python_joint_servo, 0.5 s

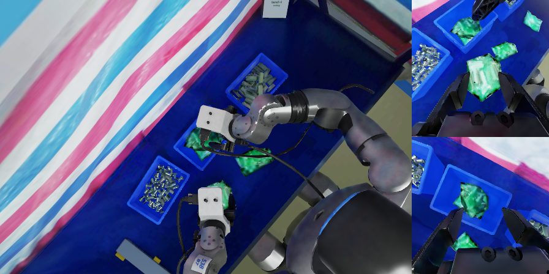R joints -64 -28 41 5 102 62 -56, 314 -19 79, 42 23 -88, 48 -87 0, 68. L joints -21 71 -8 -43 -101 67 23, 193 94 101, 31 -52 -80, -69 -70 19, 49. Camera 236 95 890, 10 -10 -99, -72 -70 0
right.servo_j([-1.110, -0.483, 0.720, 0.089, 1.774, 1.088, -0.969])
right.gripper.move(0.068)
left.servo_j([-0.373, 1.235, -0.143, -0.745, -1.763, 1.178, 0.407])
left.gripper.move(0.049)

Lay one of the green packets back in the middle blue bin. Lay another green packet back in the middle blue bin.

right.servo_j([-0.864, -0.706, 0.516, -0.257, 1.800, 1.161, -0.918])
right.gripper.move(0.073)
left.servo_j([-0.863, 1.012, -0.508, -0.389, -1.754, 1.296, 0.459])
left.gripper.move(0.006)
